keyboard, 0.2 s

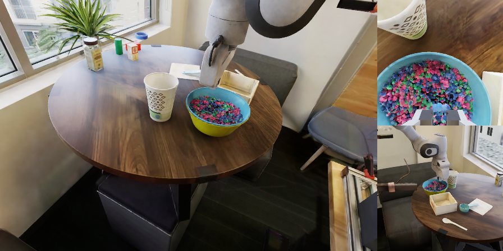R 99 251 462, 2 100 0, 37 -1 93, 11. Camera 373, 8 66 75, 99 -12 0

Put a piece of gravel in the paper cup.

> x3
